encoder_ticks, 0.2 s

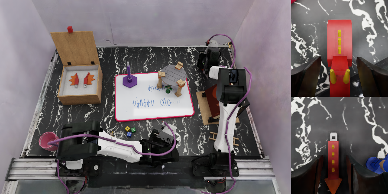R joints -3 138 91 18 1 1, 623 -347 19, 87 -7 -49, -8 -100 1, 41. L joints -88 104 55 -11 -41 -48, 103 -74 39, 67 -36 -64, -48 -88 0, 64. Camera -168 12 930, 51 -1 -86, 0 -100 1
2014,3620,3085,2248,2057,2059,41,1042,3233,2676,1925,1577,1503,64

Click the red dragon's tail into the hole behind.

2014,3616,3083,2247,2057,2055,42,1042,3231,2677,1927,1578,1502,65
